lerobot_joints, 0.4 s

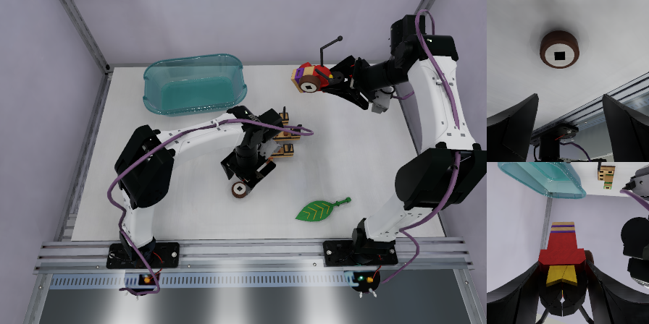R joints -5 95 103 -76 -39 106, 364 -198 315, 33 61 -72, -94 28 -19, 44. L joints -53 112 89 -67 3 -8, 190 30 87, -4 -4 -100, -71 -70 6, 71. Camera -165 17 872, 48 0 -88, -1 -100 -1
{"right_j1.pos": -4.6, "right_j2.pos": 94.7, "right_j3.pos": 102.6, "right_j4.pos": -76.1, "right_j5.pos": -39.1, "right_j6.pos": 106.0, "right_grip.pos": 51, "left_j1.pos": -53.3, "left_j2.pos": 112.1, "left_j3.pos": 89.5, "left_j4.pos": -67.1, "left_j5.pos": 3.2, "left_j6.pos": -7.8, "left_grip.pos": 83}

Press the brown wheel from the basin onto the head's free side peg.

{"right_j1.pos": -4.6, "right_j2.pos": 94.7, "right_j3.pos": 102.6, "right_j4.pos": -76.1, "right_j5.pos": -39.1, "right_j6.pos": 106.0, "right_grip.pos": 34, "left_j1.pos": -54.7, "left_j2.pos": 113.7, "left_j3.pos": 89.8, "left_j4.pos": -65.9, "left_j5.pos": 0.0, "left_j6.pos": 4.0, "left_grip.pos": 83}
